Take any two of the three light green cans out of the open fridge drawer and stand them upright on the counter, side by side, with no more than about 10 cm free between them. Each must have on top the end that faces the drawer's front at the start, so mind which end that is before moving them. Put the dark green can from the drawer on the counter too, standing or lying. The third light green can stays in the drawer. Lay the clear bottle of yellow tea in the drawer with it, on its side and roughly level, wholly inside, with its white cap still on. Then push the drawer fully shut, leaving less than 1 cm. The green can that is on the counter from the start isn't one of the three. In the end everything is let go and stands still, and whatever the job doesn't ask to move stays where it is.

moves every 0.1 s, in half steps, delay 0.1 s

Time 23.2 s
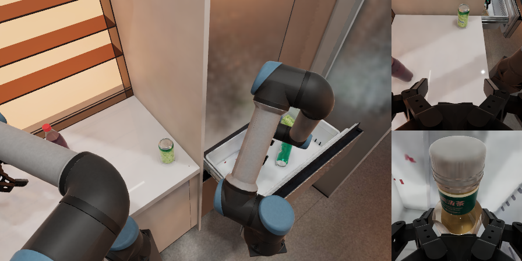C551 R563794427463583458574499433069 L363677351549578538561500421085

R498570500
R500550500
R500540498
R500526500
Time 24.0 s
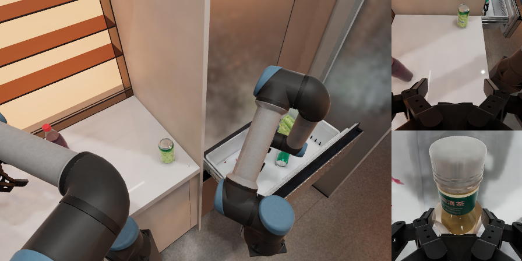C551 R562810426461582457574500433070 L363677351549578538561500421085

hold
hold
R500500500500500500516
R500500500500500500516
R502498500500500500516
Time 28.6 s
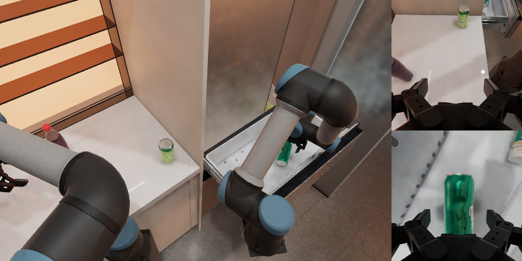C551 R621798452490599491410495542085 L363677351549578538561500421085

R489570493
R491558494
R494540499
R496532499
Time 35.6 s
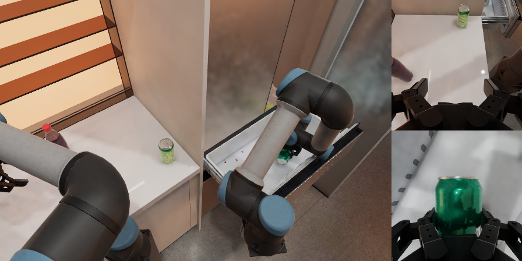C551 R619808452490599491409495541061 L363677351549578538561500421085

R475366486503474497490
R446366468506454493490
R411376443508434492490
R402388437507426489490
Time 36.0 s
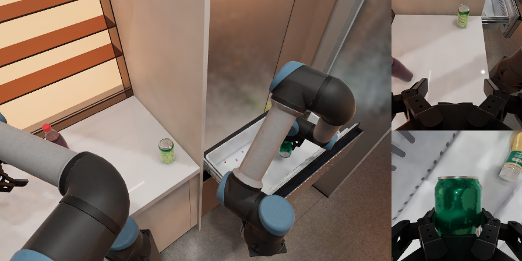C551 R613786449494599491403496523061 L363677351549578538561500421085

R391402426505420489490
R389408423503418488490
R386416418500418490490
R385422416499416489490
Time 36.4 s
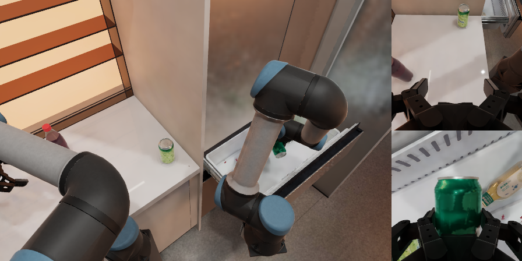C551 R597770438503600493402502481061 L363677351549578538561500421085

R384430410497418489490
R383434405497418489490
R382440401494420490490
R382446401494420490490
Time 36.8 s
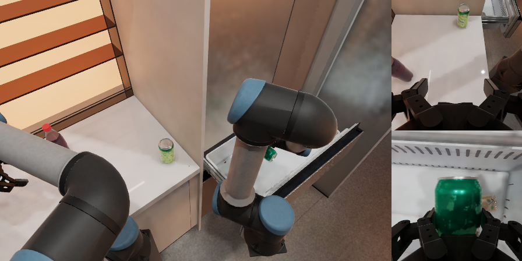C551 R573755420514599496429507430061 L363677351549578538561500421085

R381454397492420492490
R379458396494420492490
R377462398493420494490
R375466399495422497490
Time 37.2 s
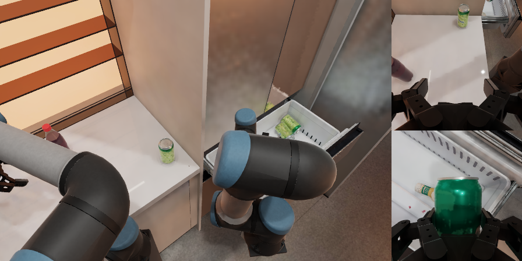C551 R551747402520598501472506404061 L363677351549578538561500421085

R371472406496420499490
R366476409500418502490
R358480424505416505490
R352480431511414507490
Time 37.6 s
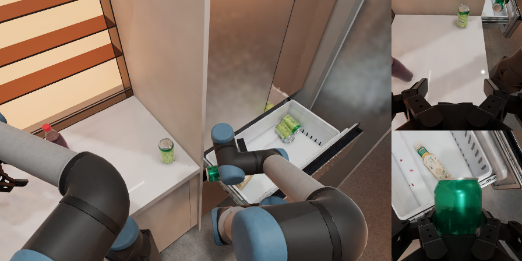C551 R528741385518598509522505403061 L363677351549578538561500421085

R345482451518412509490
R340480465526410511490
R337482483532412514490
R339480491537414515490
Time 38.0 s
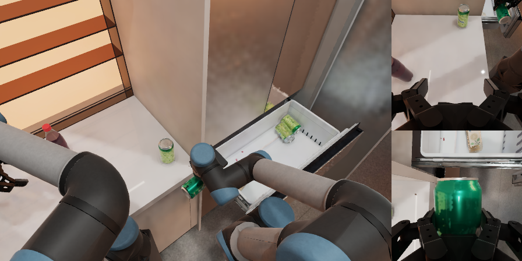C551 R500738377502596527569519430061 L363677351549578538561500421085

R345480501544416515490
R351478504548418514490
R358478506554422513490
R362476507556424514490
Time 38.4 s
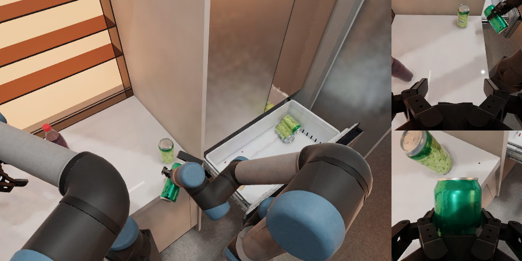C551 R472733377473584547590539481061 L363677351549578538561500421085

R371472503562426515490
R378468501562428517490
R390464494567434521490
R398462489569436521490
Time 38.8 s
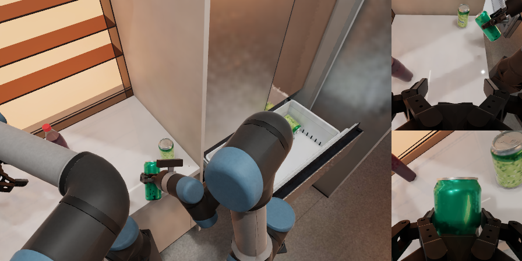C551 R449728378441559555581544539061 L363677351549578538561500421085

R408460479572442524490
R413458476574446526490
R422464473574456533490
R431472471576462535490
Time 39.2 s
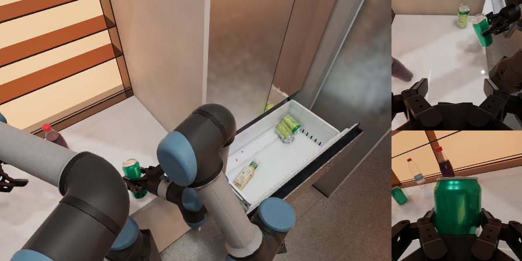C551 R432720374415523548553527580061 L363677351549578538561500421085

R445508474564474532490
R454536478553482527490
R473566491527492515490
R484572496511496507490
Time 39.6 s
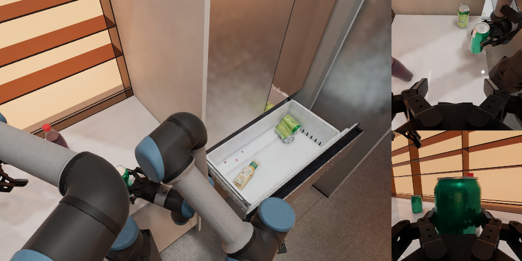C551 R422721370407490536536502593061 L363677351549578538561500421085

R496562501
R496548501
R500528502
R500520502
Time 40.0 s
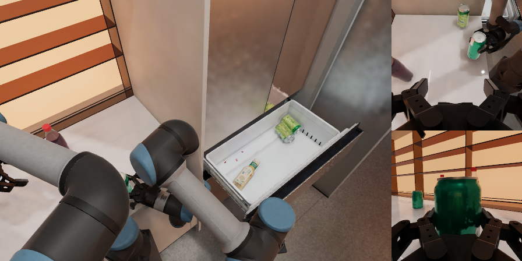C551 R420731370407487535535500594061 L363677351549578538561500421085

R502508500
R500506500
hold
hold
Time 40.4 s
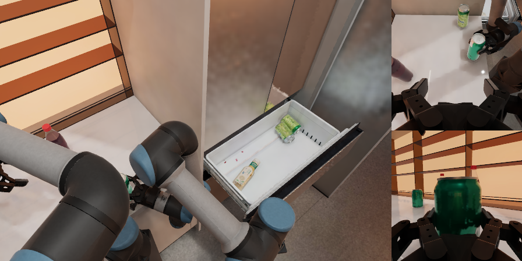C551 R420733370407487535535500594061 L363677351549578538561500421085

hold
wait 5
R502500500500500500524
R502500500500500500524
R504500499500500500524
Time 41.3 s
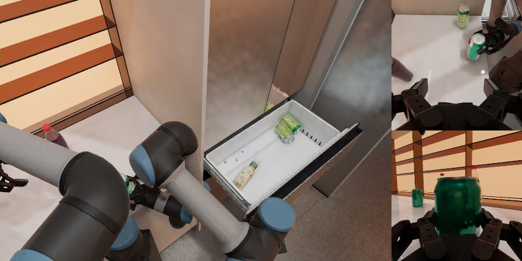C551 R420733370407487535535500594065 L363677351549578538561500421085

R504500499500500498516
R520484493500500498505
R534468488
R564438481494502499500
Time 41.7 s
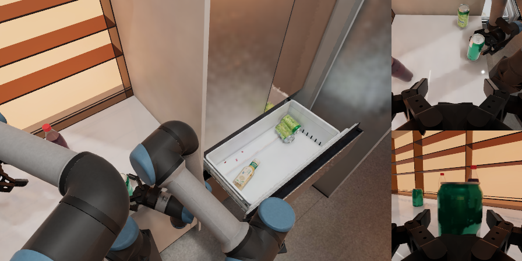C551 R422732369407488535535500594085 L363677351549578538561500421085

R584420477491506496500
R584428502461520482500
R568452527437534472500
R555482544419548470500
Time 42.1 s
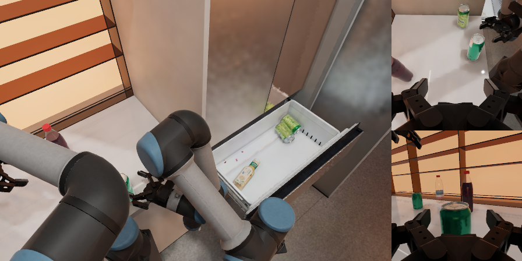C551 R435721367409500542542510590085 L363677351549578538561500421085

R555496543422556475500
R563510538425562479500
R570514532428566482500
R587522522432570485500
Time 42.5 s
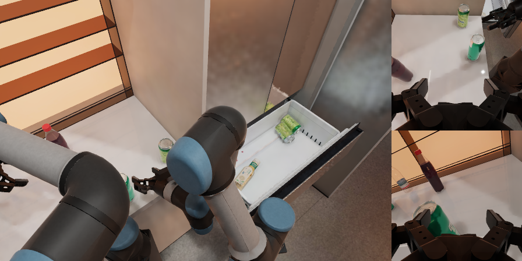C551 R446721375432540561573538556085 L363677351549578538561500421085

R598524514434574486500
R618530505436576484500
R630530497436576482500
R650534494440578483500
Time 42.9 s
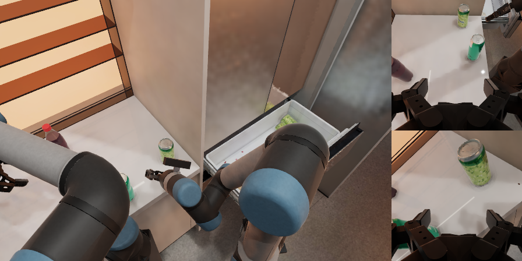C551 R465727378467572561591542500085 L363677351549578538561500421085

R656536493445580482500
R663540497451580482500
R665540500453578480500
R665538506461574482500
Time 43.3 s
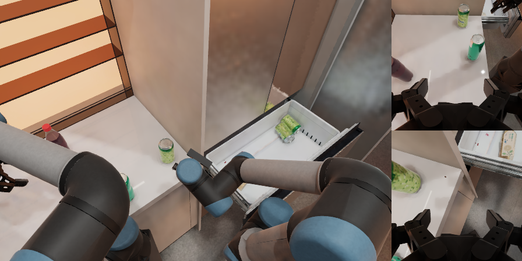C551 R493734377503592539580521444085 L363677351549578538561500421085

R664540510465572483500
R661540523473568485500
R659542531475568486500
R655542547482564489500
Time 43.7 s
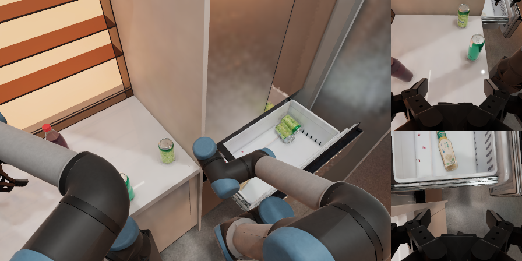C551 R523741379525596513549499413085 L363677351549578538561500421085

R652542554485562492500
R645542573494560499500
R638540584498558501500
R628540600502556507500
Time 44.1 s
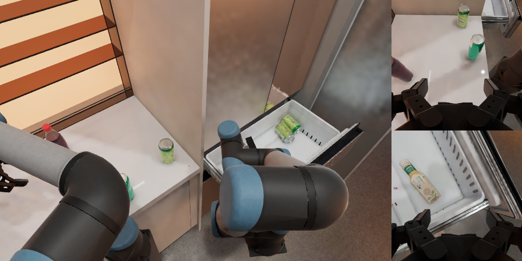C551 R549749390530595494512490401085 L363677351549578538561500421085

R622538606504554509500
R616538615507552512500
R611538618509550513500
R608538623511550513500
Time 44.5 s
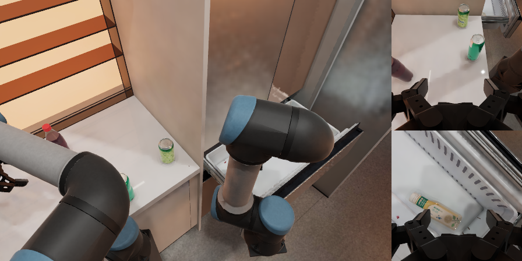C551 R571756410521597488479493403085 L363677351549578538561500421085

R603538624511550513500
R602540628511548513500
R600542628511546513500
R600544630512544511500
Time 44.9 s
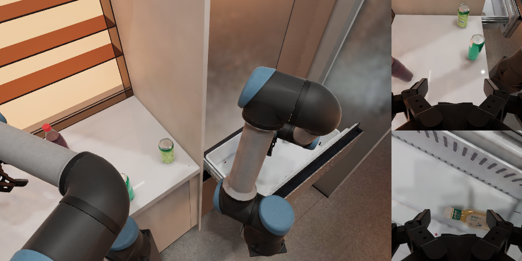C551 R590763433510599491451497413085 L363677351549578538561500421085

R598544629512544511500
R598546627510544509500
R598548627510544509500
R596548620509542504500
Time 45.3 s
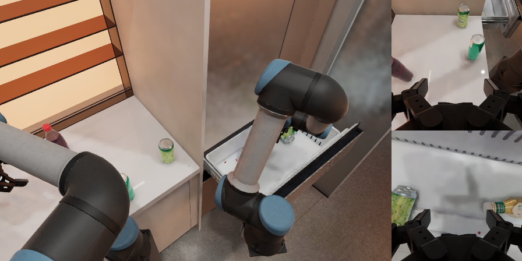C551 R608771456502600496429499430085 L363677351549578538561500421085

R592548613509540504500
R579542596508534500500
R572540584508530500500
R556532563506522499500
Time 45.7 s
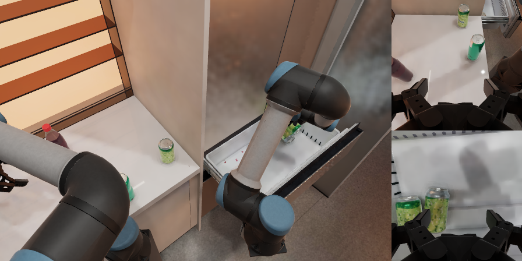C551 R624779476501600502415502448085 L363677351549578538561500421085

R549526551504518499500
R524514527502510499500
R512506511
hold
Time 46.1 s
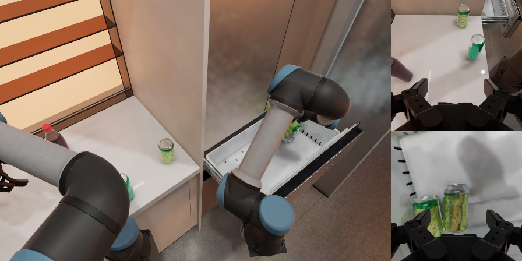C551 R631783484502600505410504457085 L363677351549578538561500421085

hold
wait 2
R500526502
R500550502
R501580504
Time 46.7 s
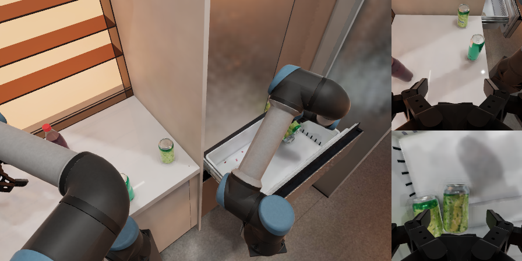C551 R631785484502600505410504457085 L363677351549578538561500421085

R501588506
R501584506
R499574504
R499556504
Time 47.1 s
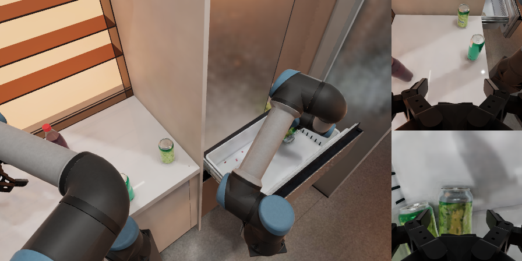C551 R632800485502600505410504457085 L363677351549578538561500421085

R499548504
R499536504
R499532504
R499526504
